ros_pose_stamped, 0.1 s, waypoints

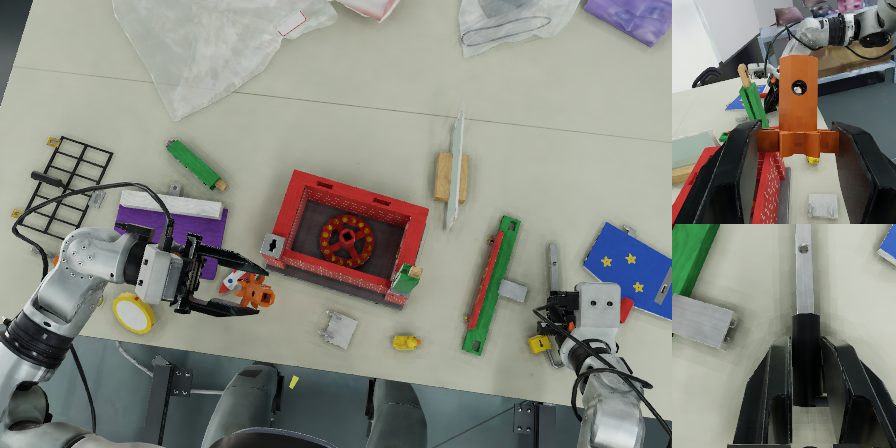R 282 -306 14, 65 14 -74, 15 -99 -5, 15. L 206 84 219, -6 -100 -5, -97 7 -22, 36. Camera 141 -16 837, 24 4 -97, 17 -98 0
right_pose: {position: {x: 0.2821, y: -0.3059, z: 0.0140}, orientation: {x: -0.932, y: -0.062, z: -0.355, w: 0.051}}
right_gripper: {position: 0.0149}
left_pose: {position: {x: 0.2063, y: 0.0844, z: 0.2186}, orientation: {x: 0.436, y: -0.579, z: 0.525, w: 0.447}}
left_gripper: {position: 0.0360}

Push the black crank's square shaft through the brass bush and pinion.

right_pose: {position: {x: 0.2814, y: -0.3054, z: 0.0159}, orientation: {x: -0.931, y: -0.060, z: -0.354, w: 0.057}}
right_gripper: {position: 0.0000}
left_pose: {position: {x: 0.2062, y: 0.0844, z: 0.2190}, orientation: {x: 0.436, y: -0.577, z: 0.526, w: 0.449}}
left_gripper: {position: 0.0000}
